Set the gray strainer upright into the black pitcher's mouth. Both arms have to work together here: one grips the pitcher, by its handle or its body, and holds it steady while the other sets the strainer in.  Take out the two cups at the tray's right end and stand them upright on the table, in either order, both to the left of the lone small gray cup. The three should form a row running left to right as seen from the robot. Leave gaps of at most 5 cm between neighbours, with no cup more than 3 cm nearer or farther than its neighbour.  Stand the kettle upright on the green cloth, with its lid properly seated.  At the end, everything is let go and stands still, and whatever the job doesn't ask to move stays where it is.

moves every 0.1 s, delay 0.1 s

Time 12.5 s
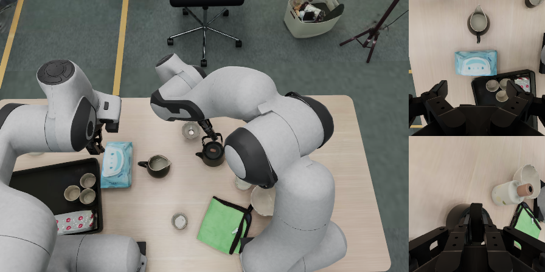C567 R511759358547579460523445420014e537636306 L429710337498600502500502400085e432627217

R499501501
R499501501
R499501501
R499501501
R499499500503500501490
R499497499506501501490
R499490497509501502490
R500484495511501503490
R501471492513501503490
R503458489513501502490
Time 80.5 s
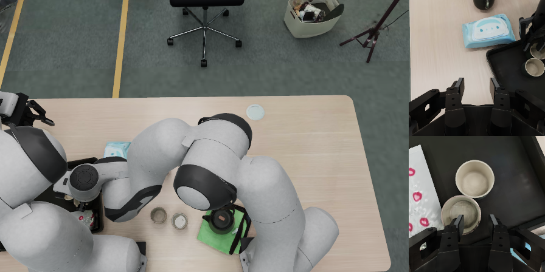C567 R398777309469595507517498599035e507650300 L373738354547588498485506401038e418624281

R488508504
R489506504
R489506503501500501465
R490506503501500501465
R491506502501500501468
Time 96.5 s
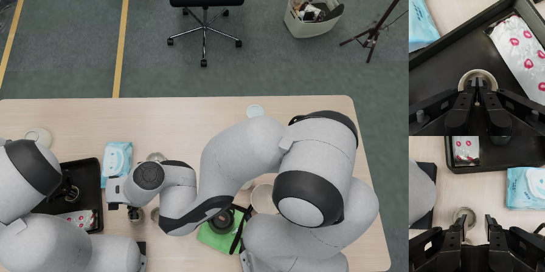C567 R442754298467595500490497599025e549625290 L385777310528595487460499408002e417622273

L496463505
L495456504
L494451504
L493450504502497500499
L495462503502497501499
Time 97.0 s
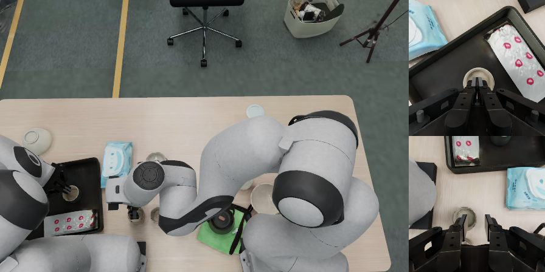C567 R442754298467595500490497599025e549625290 L384766311529595486460499408002e417620259

L496475502
L497486500
L498494498
L498497497
L498497497
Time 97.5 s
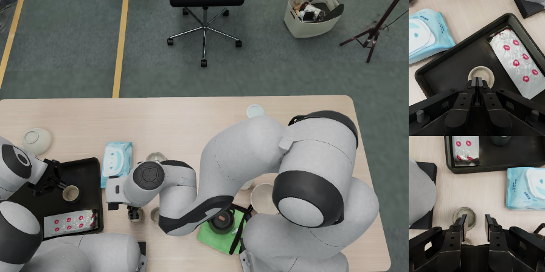C567 R442754298467595500490497599025e549625290 L383759312530595490462502408002e418619248

L498497498
L498497499
L499498499
hold
hold
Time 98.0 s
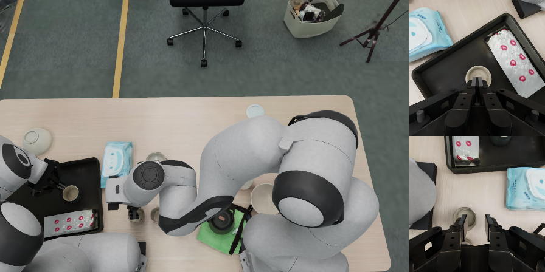C567 R442754298467594500490497599025e549625290 L383758311528595488462500407002e418619247

hold
hold
hold
hold
L501501500500501500540
L501501500500501500540
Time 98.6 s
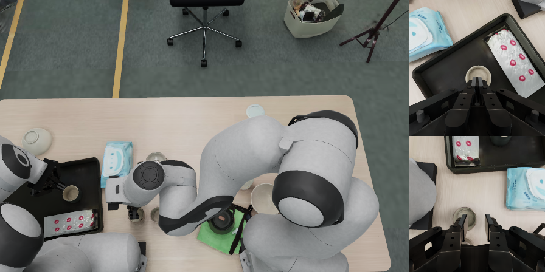C567 R442754298467594500490497599025e549625290 L382758311528595488462500407003e418619247

L500501500500501500540
L500500500500500500536
L500500500500500500527
L500500501500500500517
L500500501500500500508
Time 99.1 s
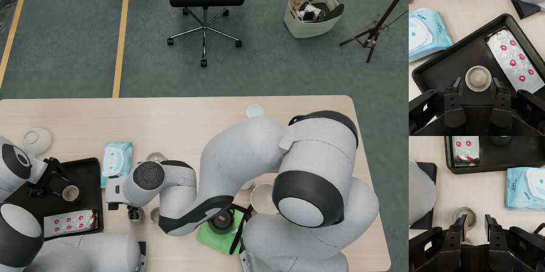C567 R442754298467594500490497599025e549625290 L383758311528595488462500407046e418619247

hold
hold
hold
hold
hold
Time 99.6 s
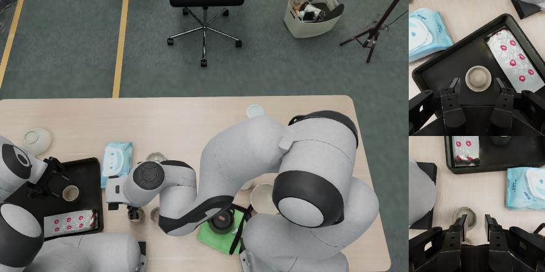C567 R442754298467594500490497599025e549625290 L383758311528595488462500407050e418619247

hold
hold
hold
hold
hold
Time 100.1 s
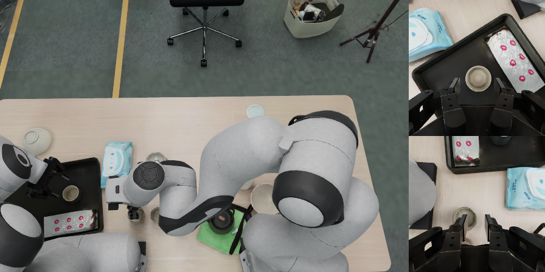C567 R442754298467594500490497599025e549625290 L383758311528595488462500407050e418619247

hold
hold
hold
hold
hold
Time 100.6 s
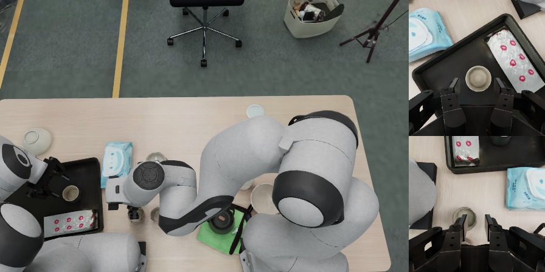C567 R442754298467594500490497599025e549625290 L383758311528595488462500408050e418619247

done
